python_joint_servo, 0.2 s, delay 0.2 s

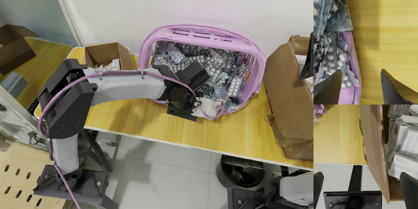R joints -12 85 110 -87 -4 -9, 276 -359 313, 47 -2 -88, -3 -100 0, 87. L joints -53 108 80 -36 -1 53, 285 -20 86, 27 -35 -90, -91 22 -36, 45. Camera -121 17 716, 54 7 -84, 12 -99 0
right.servo_j([-0.201, 1.490, 1.920, -1.513, -0.076, -0.154])
right.gripper.move(0.087)
left.servo_j([-0.927, 1.889, 1.396, -0.622, -0.010, 0.931])
left.gripper.move(0.045)

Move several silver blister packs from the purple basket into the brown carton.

left.servo_j([-0.888, 2.042, 1.567, -0.639, 0.012, 1.013])
left.gripper.move(0.044)
